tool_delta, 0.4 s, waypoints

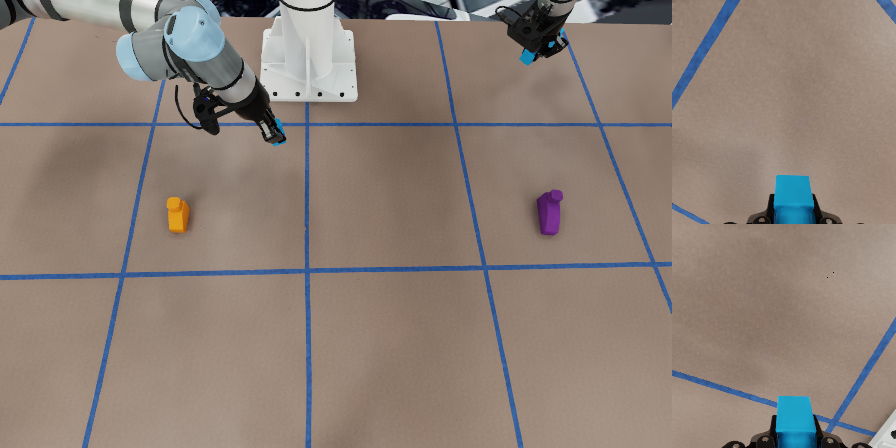R -101 685 520, 32 94 13, -36 0 93, 31. L 554 687 805, 26 94 22, -65 0 76, 32. Camera 781, 4 92 40, 100 -5 0

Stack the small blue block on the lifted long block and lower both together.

R500499493500500500469 L522502487496499490468
